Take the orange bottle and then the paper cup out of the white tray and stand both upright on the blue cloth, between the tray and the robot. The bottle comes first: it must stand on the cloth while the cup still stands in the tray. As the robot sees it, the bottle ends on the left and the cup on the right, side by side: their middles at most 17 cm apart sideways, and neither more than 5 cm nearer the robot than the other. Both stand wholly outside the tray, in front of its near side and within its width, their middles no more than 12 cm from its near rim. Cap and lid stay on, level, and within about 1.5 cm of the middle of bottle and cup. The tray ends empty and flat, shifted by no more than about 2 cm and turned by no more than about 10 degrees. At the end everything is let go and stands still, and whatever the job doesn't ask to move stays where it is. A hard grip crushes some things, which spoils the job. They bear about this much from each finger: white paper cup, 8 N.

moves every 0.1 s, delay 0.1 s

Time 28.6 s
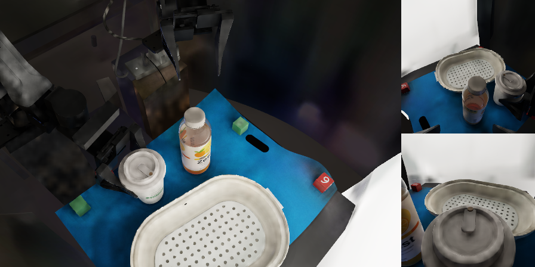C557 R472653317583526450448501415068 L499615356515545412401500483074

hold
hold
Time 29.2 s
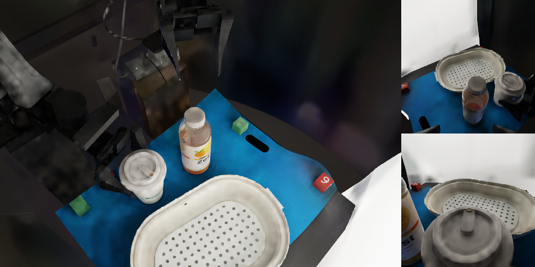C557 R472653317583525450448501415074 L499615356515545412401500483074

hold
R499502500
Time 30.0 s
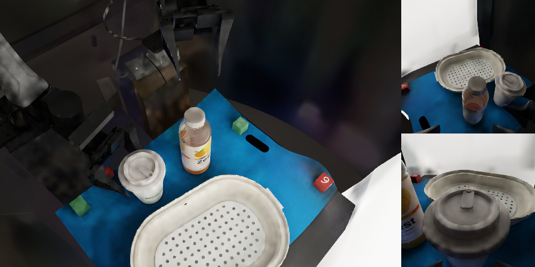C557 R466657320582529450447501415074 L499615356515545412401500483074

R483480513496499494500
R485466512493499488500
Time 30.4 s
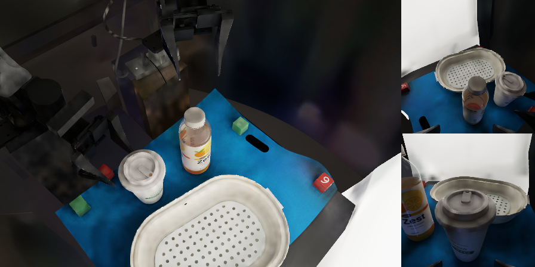C557 R459652324584521449448502415074 L499615356515545412401500483074

R497472506494499491500
R502489502498499497500
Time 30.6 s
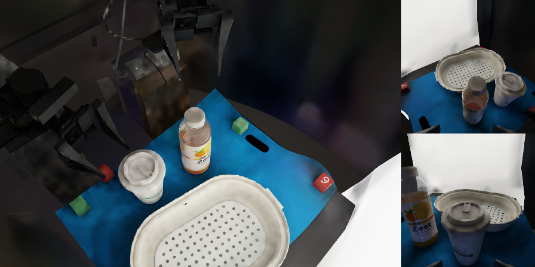C557 R456645326585511448448502415074 L499615356515545412401500483074

R501498501
R501498501
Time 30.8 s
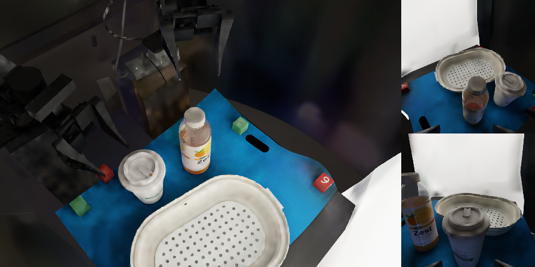C557 R457644326585509448448502415074 L499615356515545412401500483074

R502498502
R502498502
R501498501
R501498501
R501498501
hold
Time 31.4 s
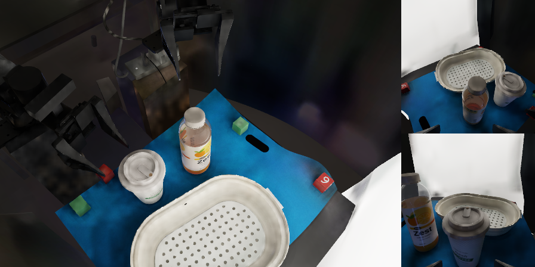C557 R457643326585509448448502415074 L499615356515545412401500483074

hold
hold
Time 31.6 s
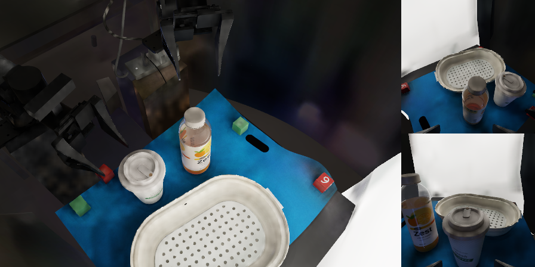C557 R456643326585509448448502415074 L499615356515545412401500483074

hold
R501498500
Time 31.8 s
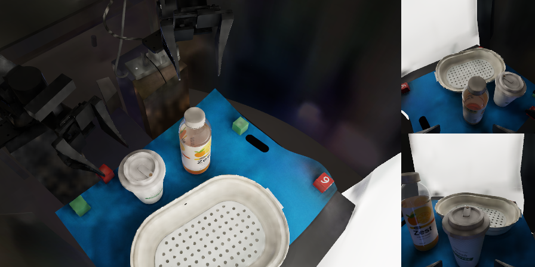C557 R456644326585510448448502415074 L499615356515545412401500483074

R501498500
R501498500
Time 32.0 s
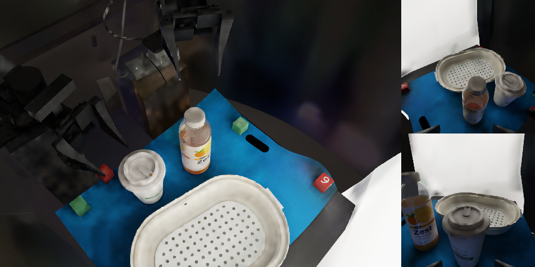C557 R456644326585510448448502415074 L499615356515545412401500483074

R501498500
R501498499
R501498499
R501498499
R501498499
R501498499
R501498499
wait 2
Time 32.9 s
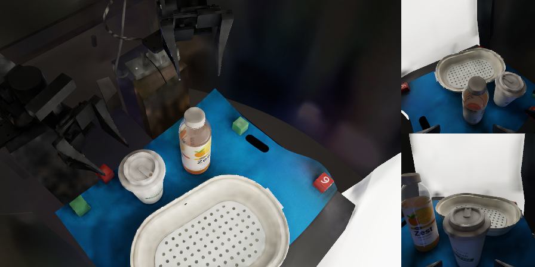C557 R457643326585509448448502415074 L499615356515545412401500483074

hold
hold
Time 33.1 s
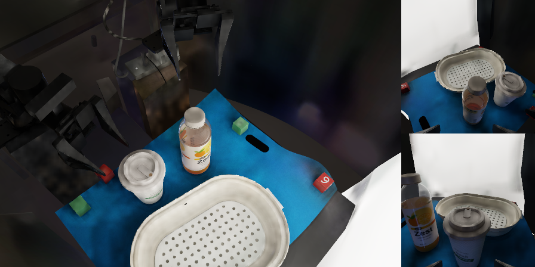C557 R457643326585509448448502415074 L499615356515545412401500483074

done
